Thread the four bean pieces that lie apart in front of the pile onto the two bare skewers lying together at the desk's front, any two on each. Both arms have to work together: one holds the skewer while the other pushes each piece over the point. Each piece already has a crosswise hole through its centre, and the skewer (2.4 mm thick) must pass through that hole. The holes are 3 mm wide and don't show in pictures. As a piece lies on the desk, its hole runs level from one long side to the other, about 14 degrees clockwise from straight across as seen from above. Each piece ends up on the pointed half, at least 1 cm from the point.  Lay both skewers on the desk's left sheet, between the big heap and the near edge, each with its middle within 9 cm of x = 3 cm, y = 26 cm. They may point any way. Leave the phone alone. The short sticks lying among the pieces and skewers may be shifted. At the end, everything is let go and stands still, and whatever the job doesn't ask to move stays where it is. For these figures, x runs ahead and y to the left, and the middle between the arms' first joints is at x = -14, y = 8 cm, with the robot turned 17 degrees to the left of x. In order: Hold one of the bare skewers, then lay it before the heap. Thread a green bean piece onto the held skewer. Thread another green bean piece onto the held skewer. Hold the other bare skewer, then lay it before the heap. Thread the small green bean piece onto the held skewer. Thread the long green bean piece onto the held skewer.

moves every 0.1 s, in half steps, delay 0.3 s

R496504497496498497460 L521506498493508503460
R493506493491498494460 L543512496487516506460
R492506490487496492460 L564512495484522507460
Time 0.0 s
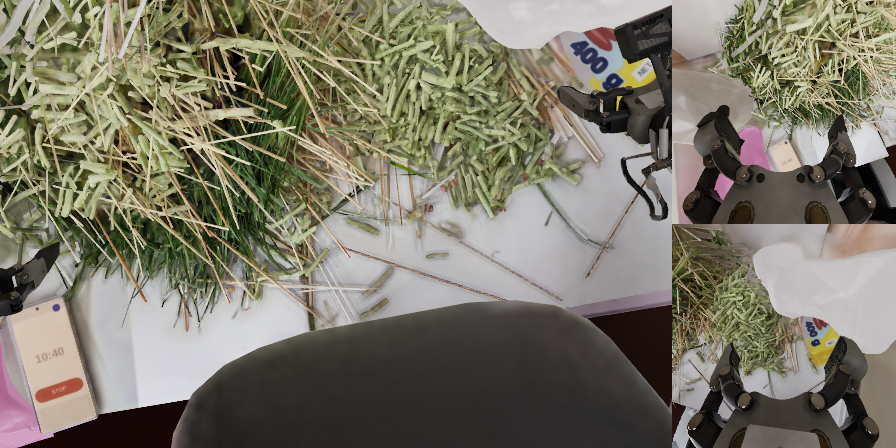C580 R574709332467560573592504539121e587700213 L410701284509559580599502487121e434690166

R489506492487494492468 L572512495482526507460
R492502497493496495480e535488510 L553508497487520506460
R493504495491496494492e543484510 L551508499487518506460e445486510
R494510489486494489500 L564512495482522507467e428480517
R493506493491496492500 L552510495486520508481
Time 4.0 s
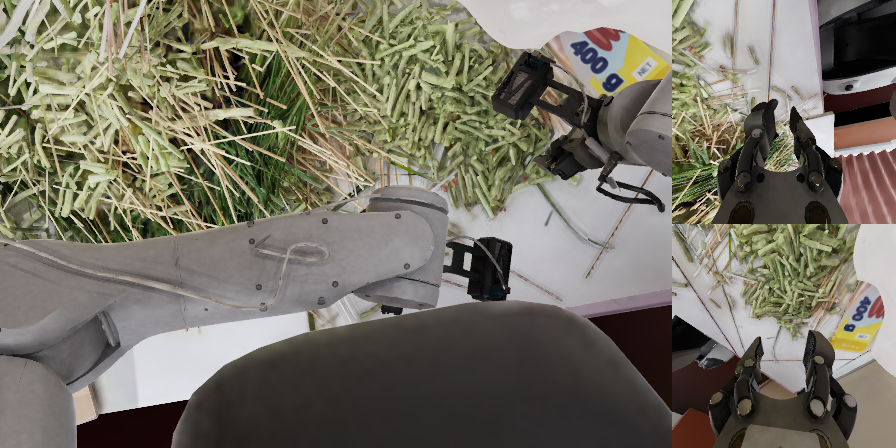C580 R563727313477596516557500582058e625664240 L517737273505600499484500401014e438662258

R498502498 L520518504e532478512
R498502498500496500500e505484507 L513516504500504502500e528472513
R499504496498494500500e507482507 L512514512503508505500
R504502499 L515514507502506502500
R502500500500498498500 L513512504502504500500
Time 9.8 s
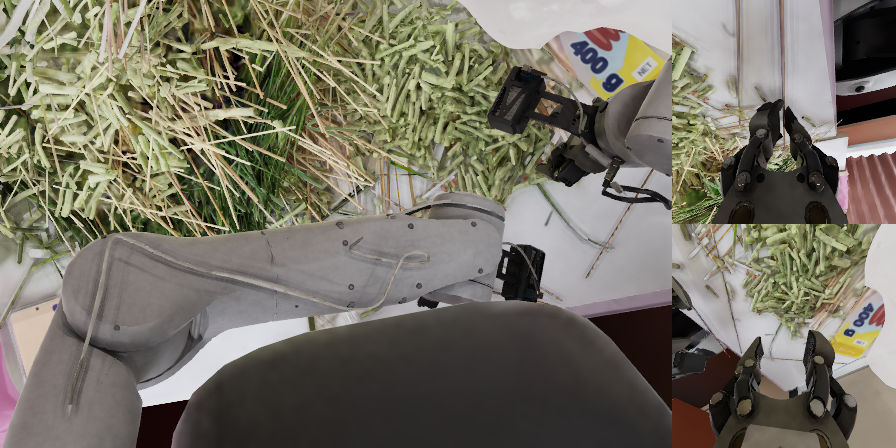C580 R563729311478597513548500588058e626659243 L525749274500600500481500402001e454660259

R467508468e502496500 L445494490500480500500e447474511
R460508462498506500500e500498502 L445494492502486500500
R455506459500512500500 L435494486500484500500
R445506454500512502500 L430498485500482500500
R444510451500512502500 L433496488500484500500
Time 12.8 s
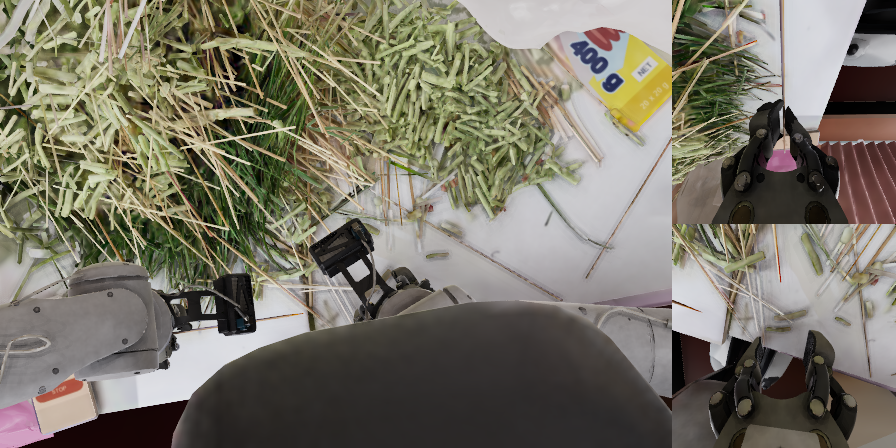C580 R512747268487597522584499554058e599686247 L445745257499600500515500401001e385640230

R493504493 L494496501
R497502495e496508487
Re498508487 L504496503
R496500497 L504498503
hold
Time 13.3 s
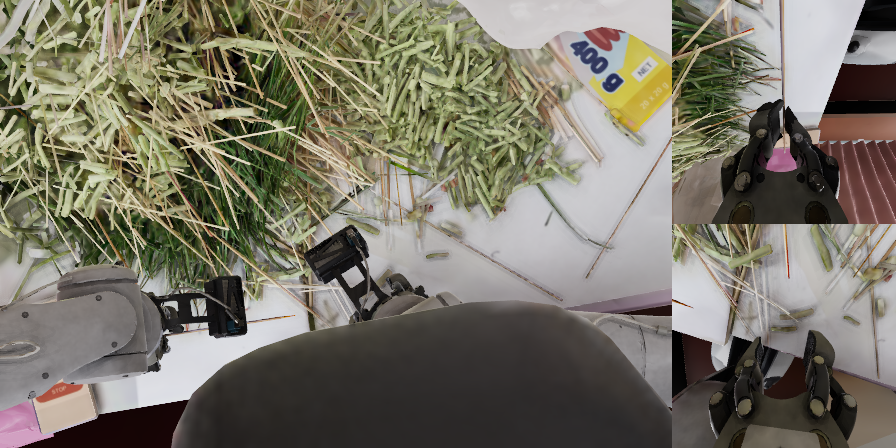C580 R510749266487597522584499554058e597687245 L443745256499600499515500401001e384639228

hold
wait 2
R500512500500502500500
R500524502
R500524500
R500518500e497514473
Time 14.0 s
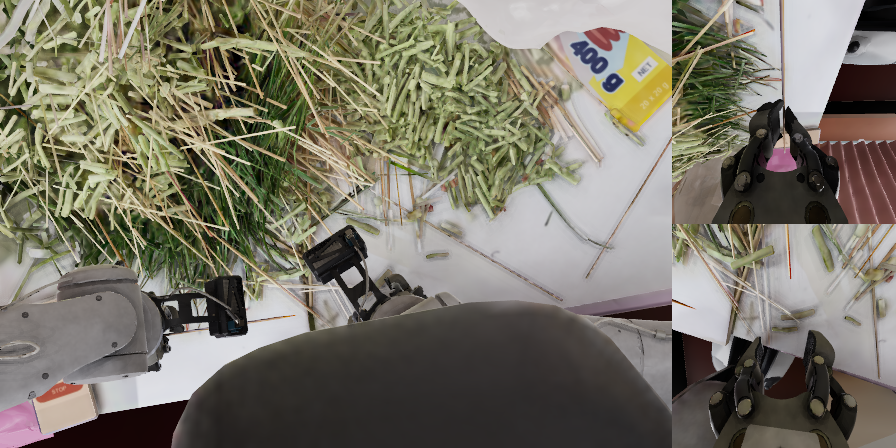C580 R510749266487597522584499554058e597689243 L443745256499600500515500401001e384639228

R500516500e497516469
R499516496
R498510498
R500508500
R500510500
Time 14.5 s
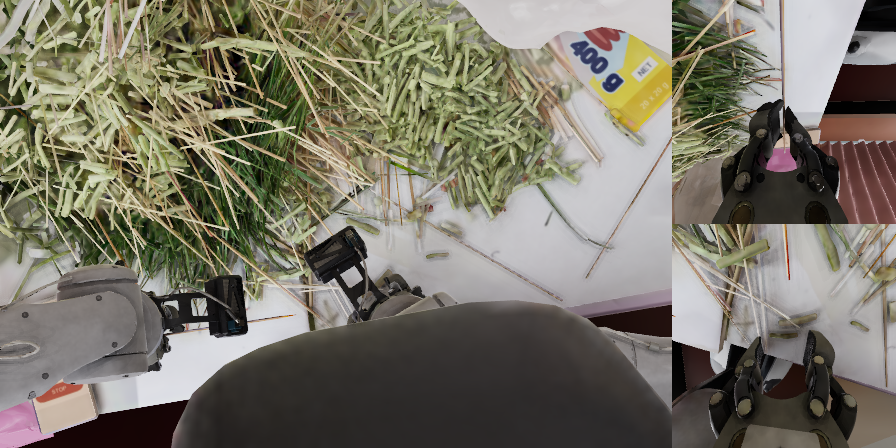C580 R510754266487597522584499554058e596691239 L443745256499600500515500401001e384639228

R500510500500500500493e496510475
R500508500500500502493e497512473
R499508496498502502495
R500506498
hold
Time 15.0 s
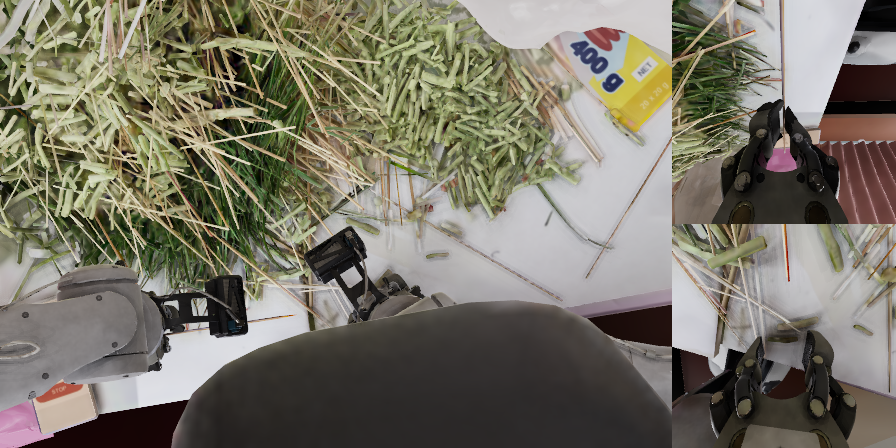C580 R510756267487597522584499554054e596692236 L443745256500600500515500401001e384639228

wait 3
R500502498500500500492
R500502498500500500492
R500502498500500500494
hold
hold
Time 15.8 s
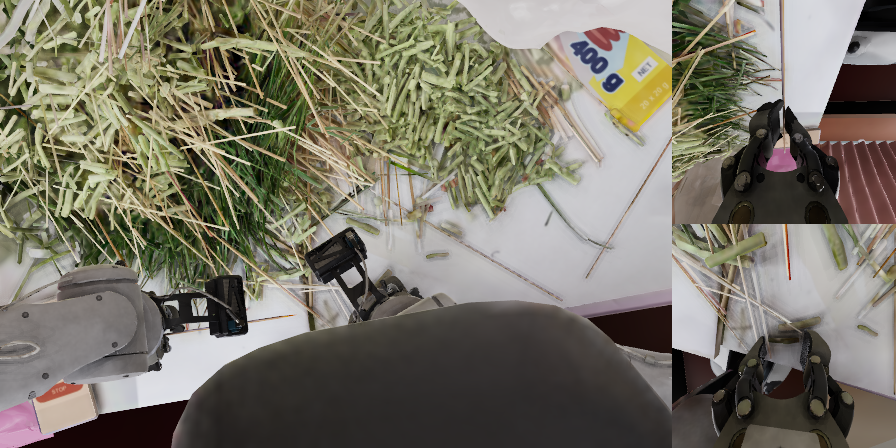C580 R510757267486597522585500553047e595693234 L443745256500600500515500401001e384639228

hold
R503502496498500500495
R503502496498500500495
hold
R501502496500498498506
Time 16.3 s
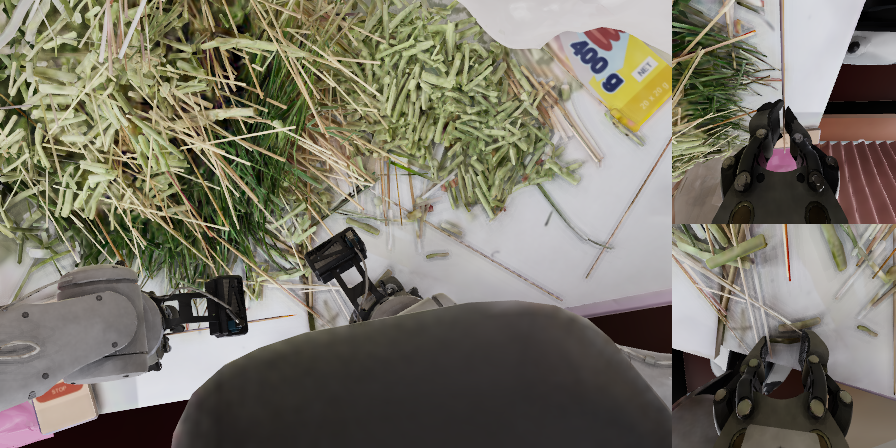C580 R510757267486596522585500553043e595693234 L443745256500600500515500401001e384639228

hold
R501502496498500500490
R503502496
hold
hold
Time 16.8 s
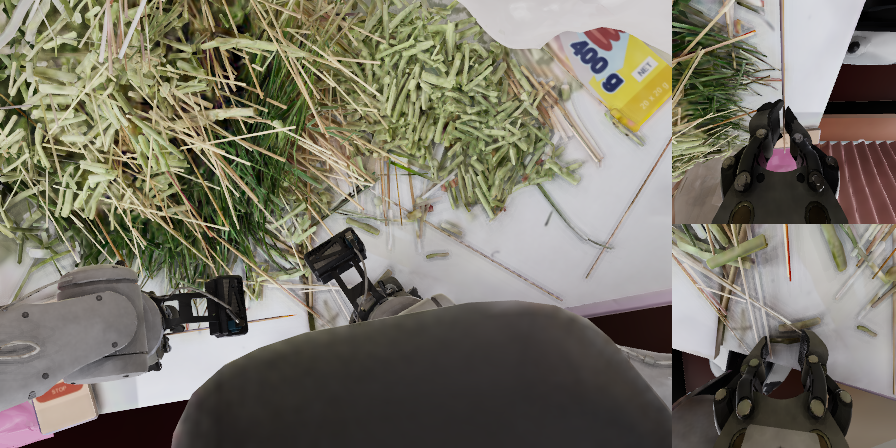C580 R510757267486596522585500553042e595693235 L443745256500600500515500401001e384639228

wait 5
R511482504503490496490
R521464510507480495490
R535456529511476498490
R550460536509474496490
R554464538509478496490
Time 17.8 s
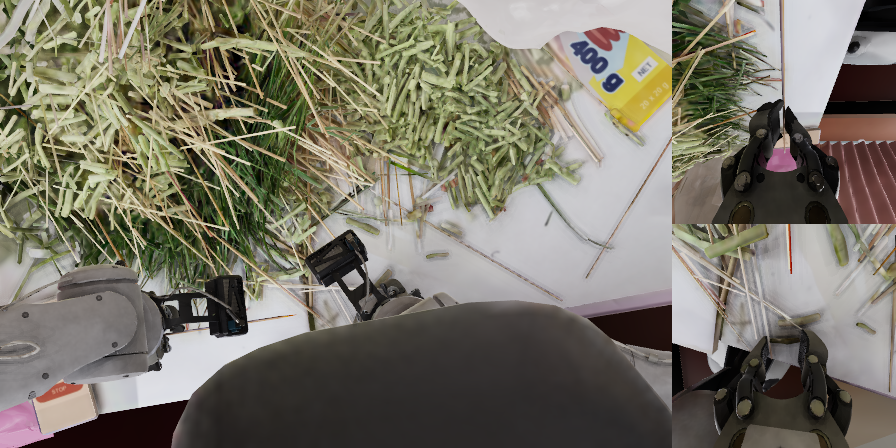C580 R511755266487597522582499557042e597692235 L443745256500600500515500401001e384639228

R539474531511474496490
R530486524513468494490
R525494519514466492490
R525496517512466492490
R533494522511464494490e538456515
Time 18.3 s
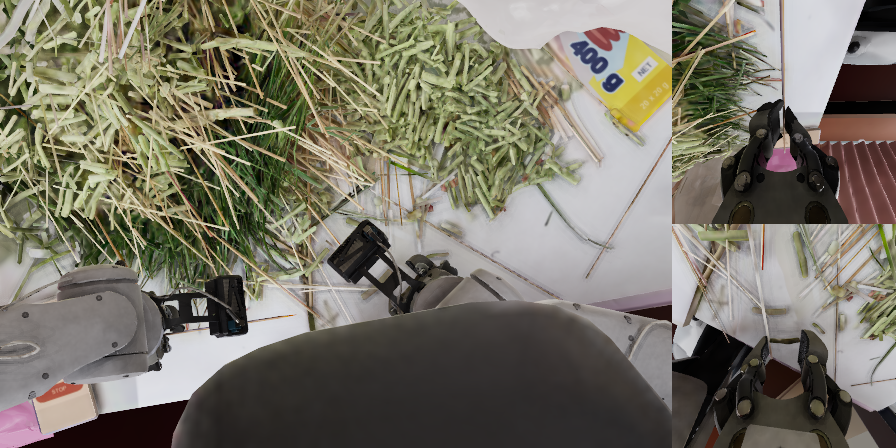C580 R521748273484595525565491575042e608684239 L443745256500600500515500401001e384639228

R542494528513464494490e545450510
R551494532514466492490 L528500505
R551494532512466492490 L557502512
R546494529511470494490 L570506515
R540496526511476494490 L570506515
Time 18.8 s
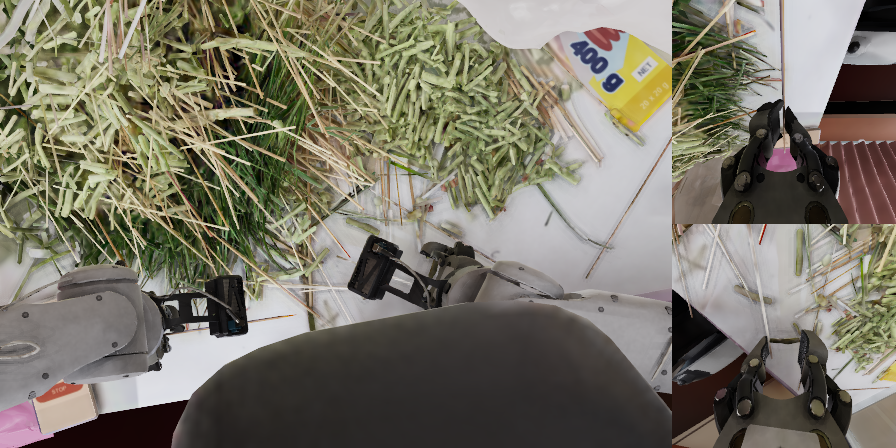C580 R528747277480594529536480591042e616675241 L444745257499600500515500401001e385639230

R535496521509478494490 L571506513
R522496514505488497490 L541504507e525526519
R521496516505486497490 L541504507e525528517
R525496517507478497490 L555506512
R535496522509478496490 L573506513
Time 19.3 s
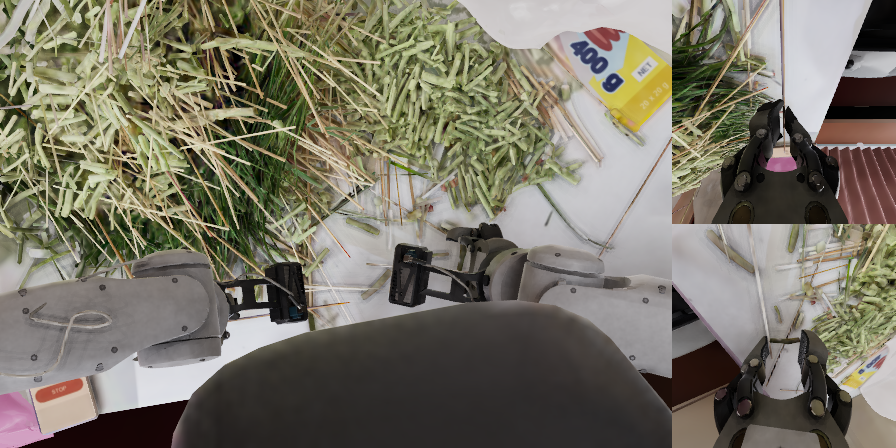C580 R538746282477592531513472595042e624665240 L461746260500600500515500401001e395645242

R526498515507488495490 L543504508
R524496514507488495490 L541504507
R523496516507478497490 L555506512
R533496522507476495490 L572506515
R525498517505488495490 L541504507
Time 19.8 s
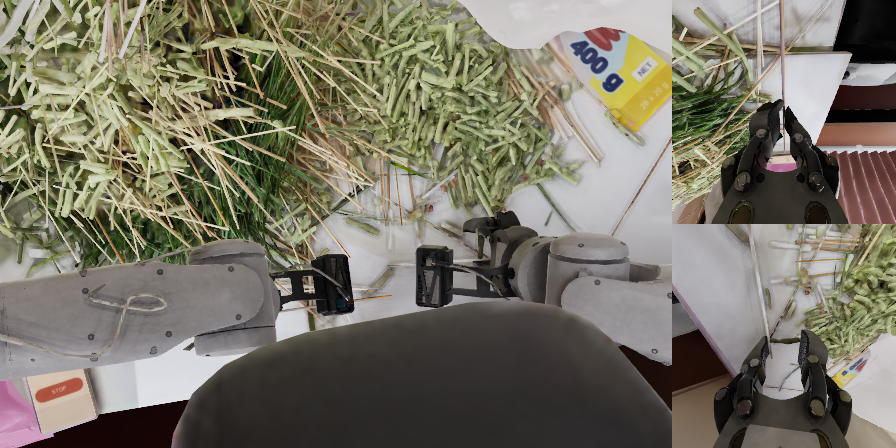C580 R543746286475591531496467594042e628659238 L475747263499600500515500401001e405652249

R524498514507488497490 L541504507
R522496514507482497490 L549506511e550502525
R530498516505484495490 L557504510e554500528
R521496516507486497490 L541504511
R514498511505492497490 L521504506
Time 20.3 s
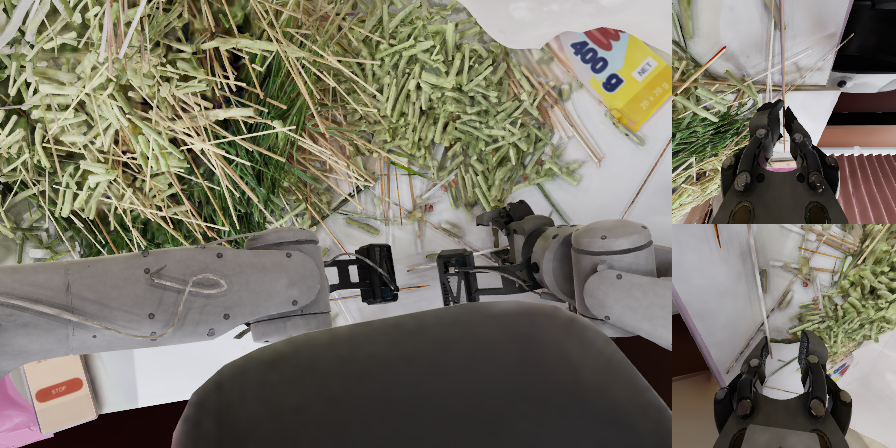C580 R549746289472591531481463591042e630655237 L488748266500600500515500401001e415655254

R511498506502494498490 L517502505
R509496508502492498490 L519504506
R511498508502492498490 L520502504e524490512
R507496507504494499490 L514502502e520486514
R507498505502496498490 L509502506
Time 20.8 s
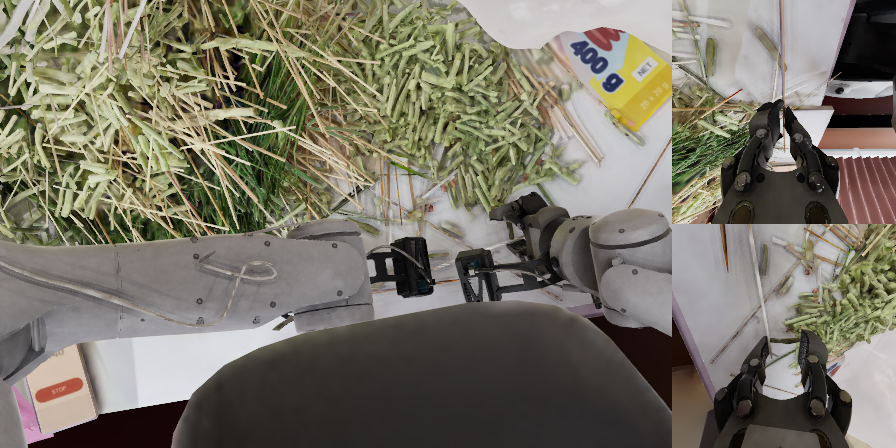C580 R553746291471590531471461587042e632652236 L497748268500600500514500401001e424655258

R506498503502494498490 L507502505
R505498505 L508502503
R506498503502496500490 L510502502
R505498505 L510502502e515490509
R506498503500498498490 L506502501e513486508
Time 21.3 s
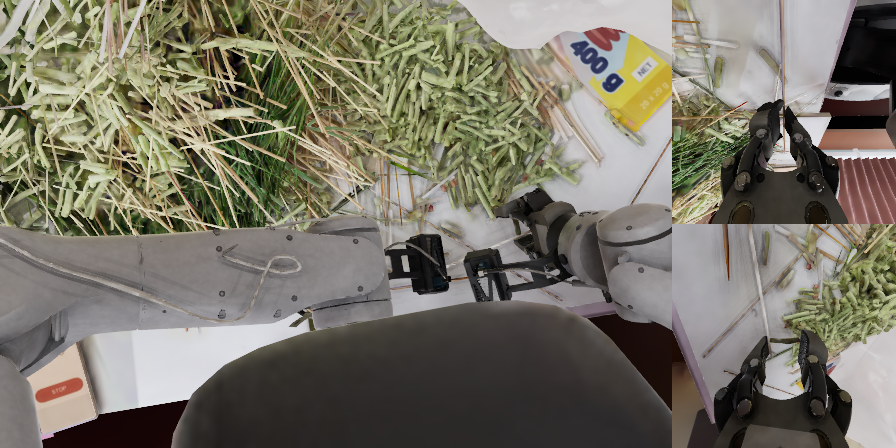C580 R555746292470590531466459585042e632651236 L500748269500600500514500401001e428654260

R502498502 L497502504
R500496502 L496502501
R500496502
hold
hold
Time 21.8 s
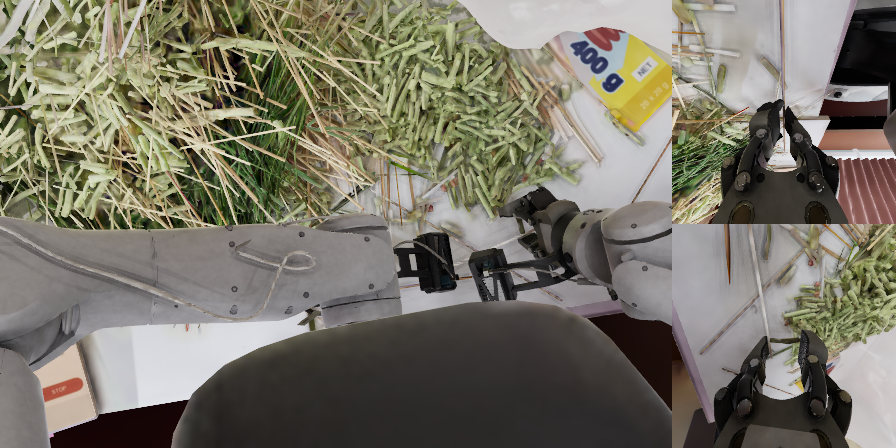C580 R556746293470590531465459584042e633650236 L502748269500600500514500401001e431653261

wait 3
R500506480
R501512462
R499518439
R498518435
R495516446
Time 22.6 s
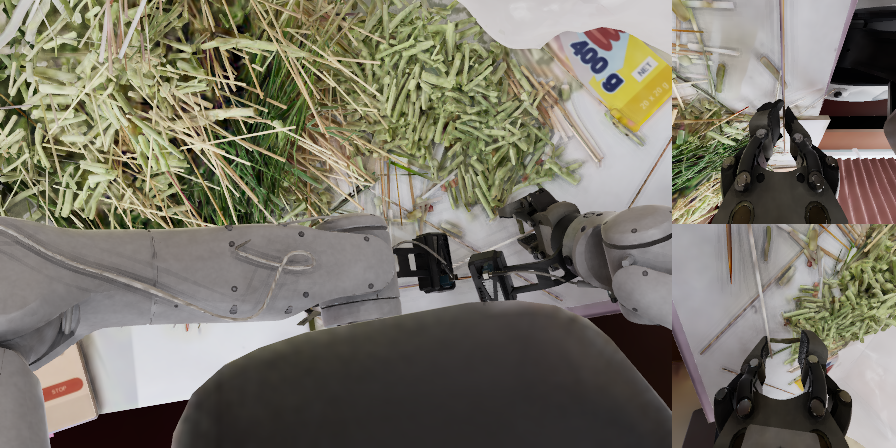C580 R555746291470590532465458584042e633650235 L502749269500600500515500401001e431653261

R491510460
R486506467
R483504469
R479502480
R477502490
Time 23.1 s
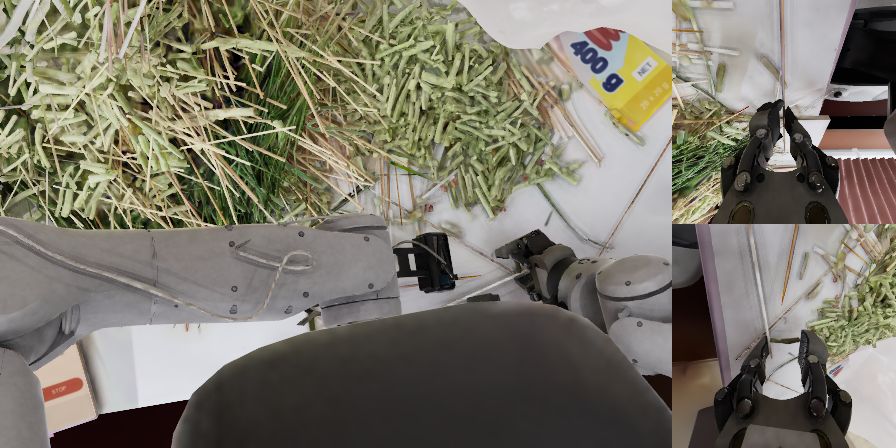C580 R554749279470590532465459584042e634649233 L502749269500600500515500401001e431653261

R479502494
R483502493
R483502493
R485502493
R485500493
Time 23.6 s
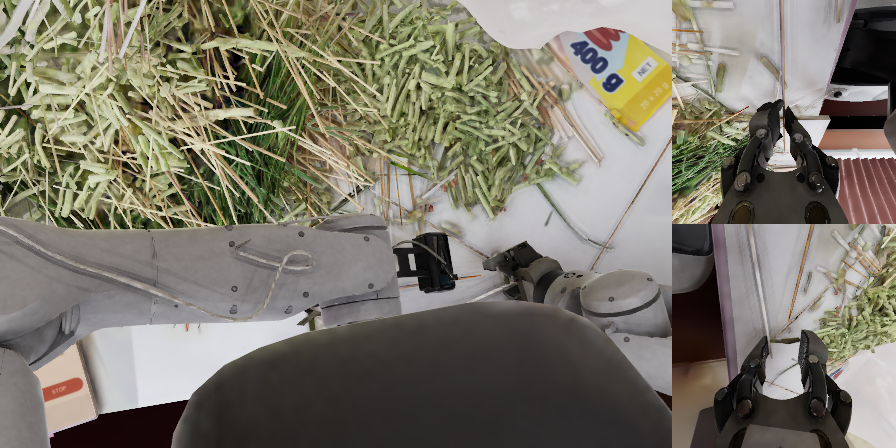C580 R550749277470590532465459584042e633651233 L502749269500600500515500401001e431653261

R487500494
R491502496
R494502497
hold
hold
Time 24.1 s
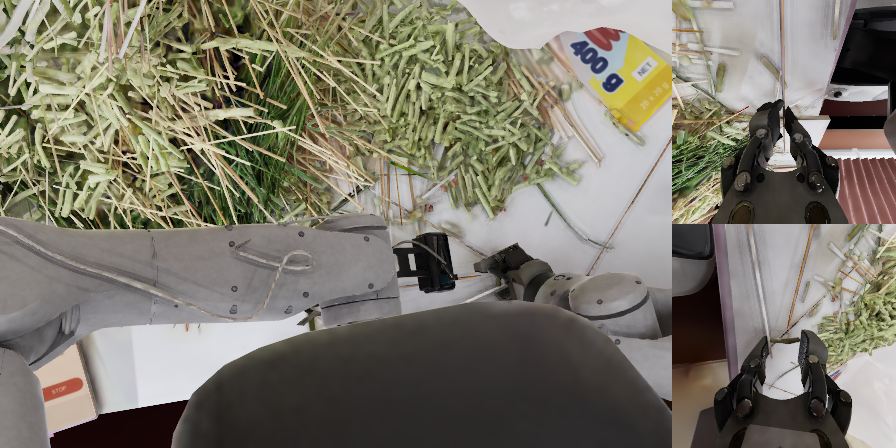C580 R548749276470590532465459584042e632653234 L502749269500600500515500401001e431653261

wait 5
R496498499
R490496498
R486494499
R486494501
R487496502
R489496502
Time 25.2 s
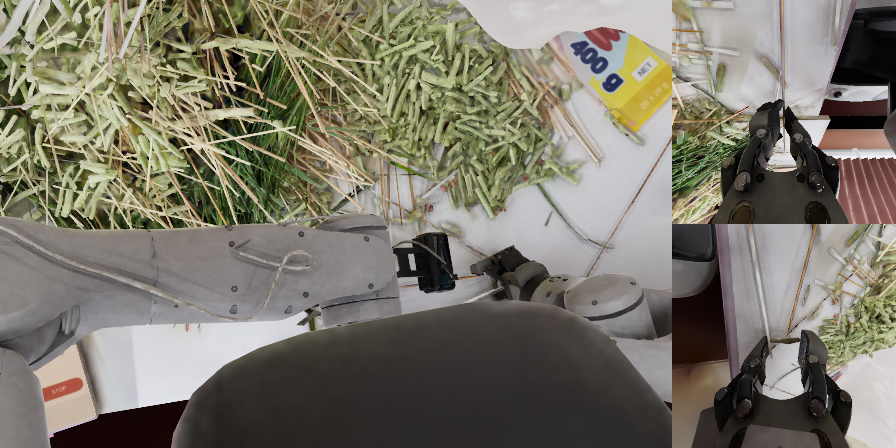C580 R546749275470590531465460584041e632654234 L502749269500600500515500401001e431653261

R489496502
R491496503
R491496503
R491496503
R489496502
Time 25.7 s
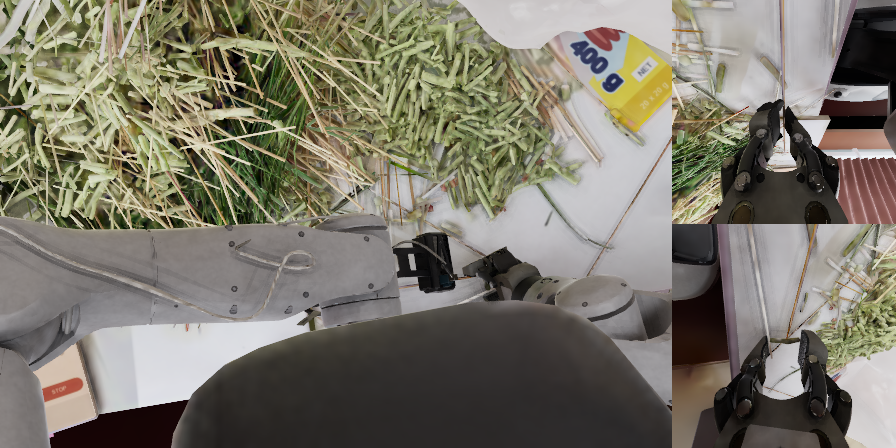C580 R544749275470590531465460584041e631656235 L502749269500600500515500401001e431653261

R491498503
R491498503
R491498503
R490498500
R488498500
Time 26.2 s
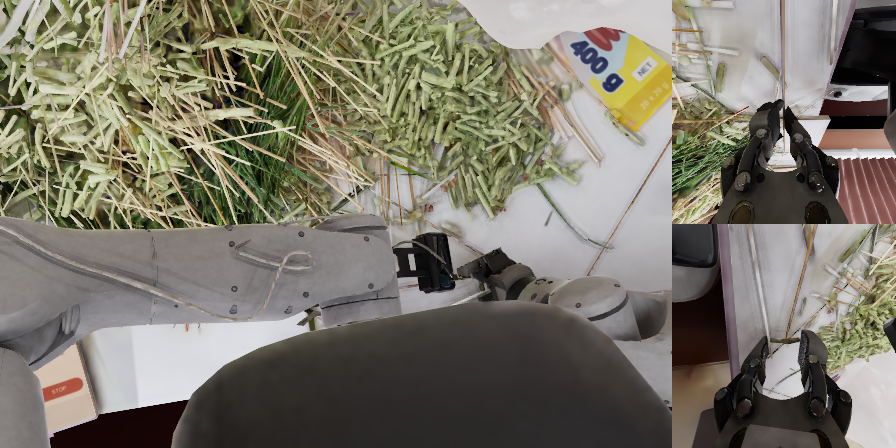C580 R542749274470590531465460584041e630657236 L502749269500600500515500401001e431653261

R488498500
R488498500
R486498499
R488498500
R488498500
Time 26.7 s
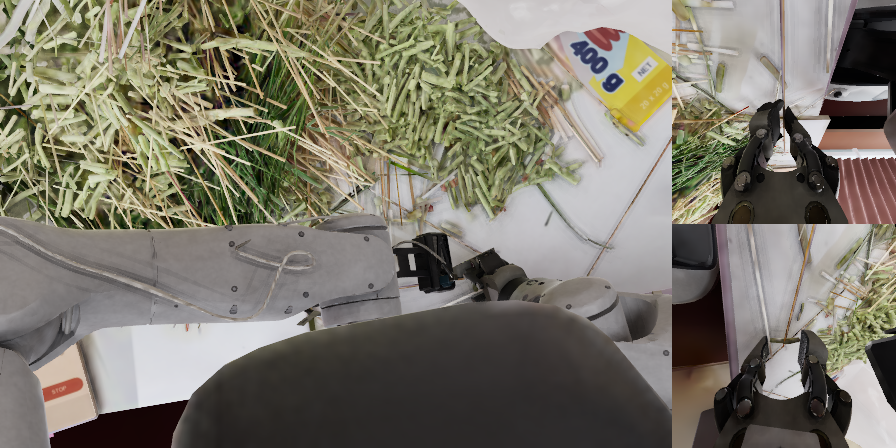C580 R540748274470590531465459584041e629659236 L502749269500600500515500401001e431653261

R486498499
R488498500
R488498500
R488498500
R488498500
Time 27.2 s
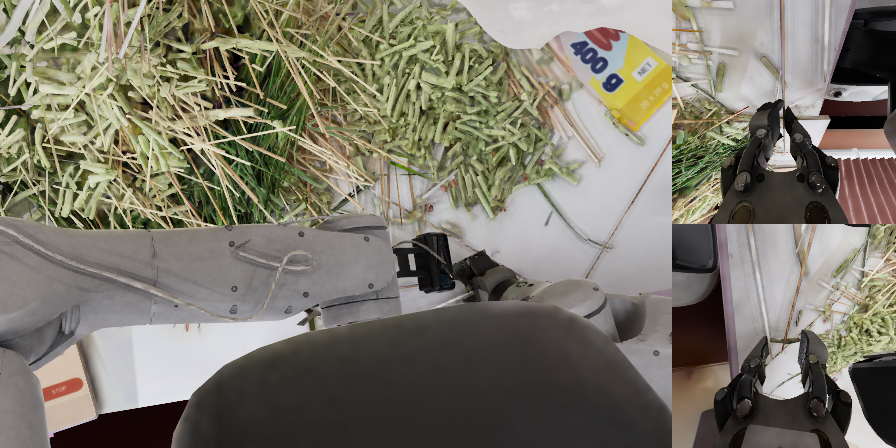C580 R537748274470590531465459584041e627661237 L502749269500600500515500401001e431653261

R488498500
R486500499
R488500500
R488498500
R488498500
